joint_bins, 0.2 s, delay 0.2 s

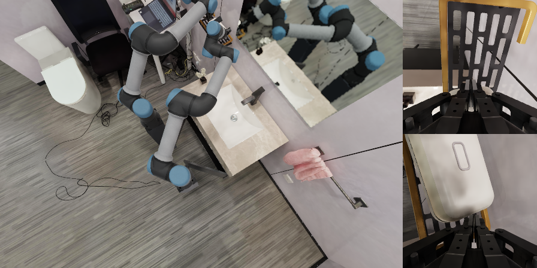R joints -144 -31 31 -130 -96 -47, 736 422 809, 58 30 -75, 81 -25 53, 1. L joints -159 -49 46 -91 -106 -74, 714 589 819, 16 -23 -96, 99 8 15, 1. Camera 62 -388 1848, 15 25 -96, 86 -51 0

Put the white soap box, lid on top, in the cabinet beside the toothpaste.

128 126 131 127 128 128 0 128 127 130 127 128 128 1
